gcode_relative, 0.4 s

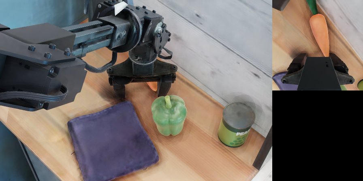R 394 148 13, 6 8 -99, 78 -63 0, 50. Camera 123 -142 549, 40 44 -81, 74 -67 0

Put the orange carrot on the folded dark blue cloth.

G91 G1 X-6.8 Y3.6 Z-0.7 A0.1 B0.3 C0.6 S50.2
